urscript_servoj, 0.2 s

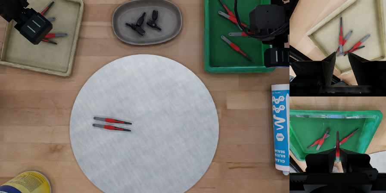R joints -51 75 43 -45 -16 -51, 161 -272 70, -1 36 -93, -100 -3 0, 8. L joints 51 96 61 -60 0 0, 201 292 54, -6 5 -100, -65 -76 0, 31. Camera -2 -15 704, 2 1 -100, -1 -100 -1
servoj([-0.8829, 1.3086, 0.7579, -0.7862, -0.2812, -0.8866]) # right
rq_move(228) # right
servoj([0.8952, 1.6681, 1.0679, -1.0390, 0.0012, 0.0044]) # left
rq_move(156) # left

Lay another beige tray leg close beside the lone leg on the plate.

rq_move(255) # right
servoj([0.8966, 1.6748, 1.0780, -1.0404, 0.0024, 0.0040]) # left
rq_move(160) # left
